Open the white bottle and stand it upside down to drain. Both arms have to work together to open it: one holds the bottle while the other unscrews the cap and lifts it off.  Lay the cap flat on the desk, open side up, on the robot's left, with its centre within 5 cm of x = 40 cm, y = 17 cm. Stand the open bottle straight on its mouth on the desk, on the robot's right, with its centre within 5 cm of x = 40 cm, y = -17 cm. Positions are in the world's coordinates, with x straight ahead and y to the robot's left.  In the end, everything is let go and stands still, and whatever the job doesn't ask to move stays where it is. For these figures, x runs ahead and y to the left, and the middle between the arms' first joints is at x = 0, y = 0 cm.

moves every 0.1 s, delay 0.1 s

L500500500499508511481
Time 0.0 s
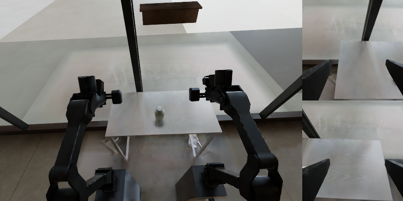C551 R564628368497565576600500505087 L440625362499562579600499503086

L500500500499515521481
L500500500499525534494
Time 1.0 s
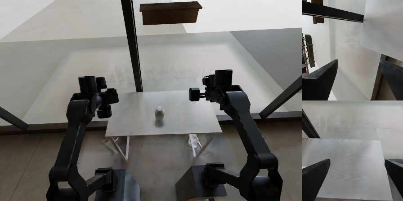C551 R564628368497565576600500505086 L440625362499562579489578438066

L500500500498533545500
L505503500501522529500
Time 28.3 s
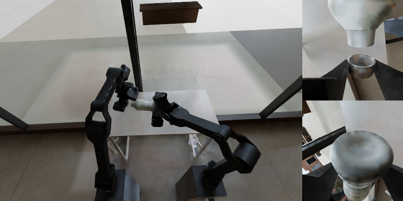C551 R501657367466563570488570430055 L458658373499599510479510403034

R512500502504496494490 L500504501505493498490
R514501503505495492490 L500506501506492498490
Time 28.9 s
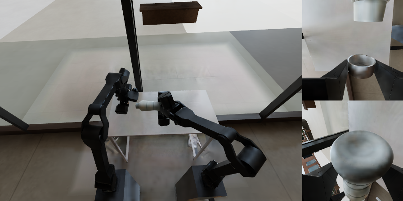C551 R507657368468562572501576435055 L458661372501598518491518402034

R515501504505495492490 L500507501505492497490
R513501503504495492490 L500506501505492497490
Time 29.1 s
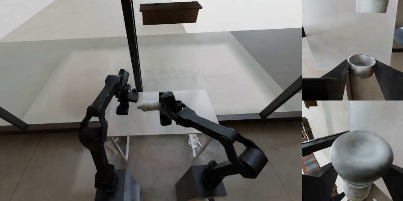C551 R510657369468561573508578438055 L458662373501598522497522402034

R513501503504495492490 L500506501505492497490
R513501503505495491490 L500506501506491496490
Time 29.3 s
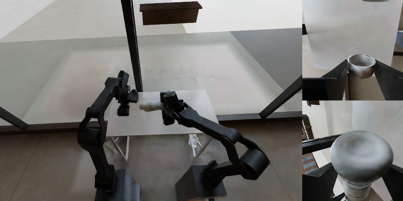C551 R513657370469561573514579440055 L458664373502597525503525403034

R514501504506495491490 L500507501506491496490
R511501503504496493490 L500506501505493497490
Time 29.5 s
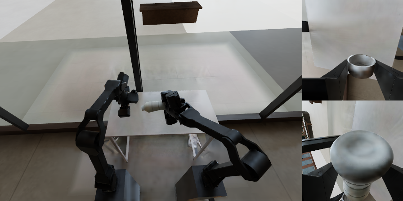C551 R516657370470560574521580444055 L458665373503596529510529405034

R511502503504496493490 L500506501505493497490
R512502503505495491490 L500507501506491496490
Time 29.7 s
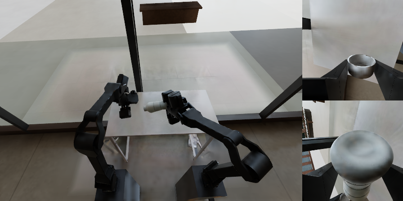C551 R517657371471560575525580446055 L458666373503595532514531406034

R514502503505494489490 L500508501507490495490
R510501502503496493490 L500505501504494496490
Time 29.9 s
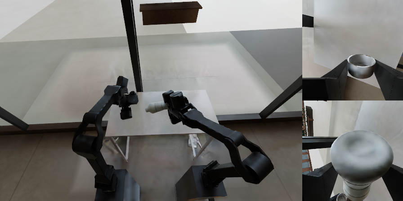C551 R520658371472559576532580450055 L458668373504593536521534408034

R509501502504496493490 L500505501504494496490
R511503502505495491490 L500506501506491495490
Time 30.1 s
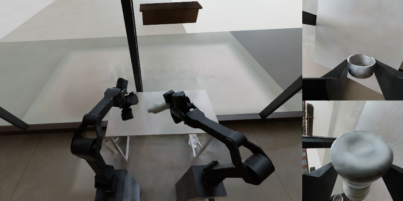C551 R522658372473559576538579453055 L458669373505592539526537411034

R513503503506494489490 L501509500507490494490
R514503504505494489490 L500509501507490493490
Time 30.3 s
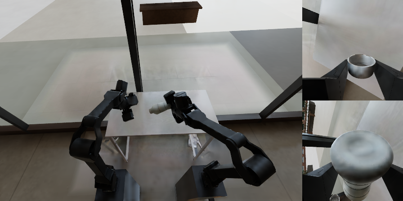C551 R525658373474558578547578458055 L458671373505590544535540415034

R514504504505494488490 L500509501508490493490
R511503503505495489490 L500508501507491494490
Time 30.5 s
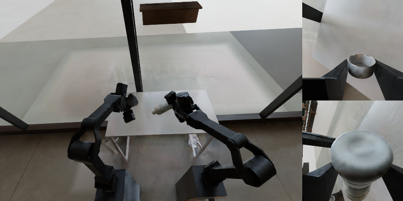C551 R528659373475557578555575463055 L458673373506587549542542420034

R511504502506494489490 L500509501506491493490
R513505503506493487490 L500510501507489491490
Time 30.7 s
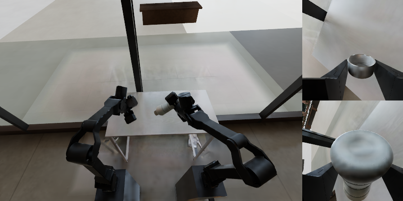C551 R529659374476556579560573466055 L458674374507585552547543423034

R511503503505494490490 L500508501506492493490
R509503502505494489490 L500509501507491492490
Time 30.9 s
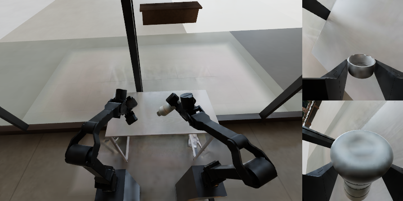C551 R532660374477555580568568472055 L458676374507582556555543429034

R511505502506493487490 L501511501508490490490
R508504502504494489490 L500509500506493492490
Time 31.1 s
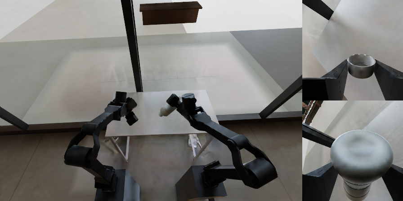C551 R534661375478554581576562479055 L458679374508578562564543437034

R508504502504494489490 L500507501506493492490
R508505503506493487490 L500510501508490490490
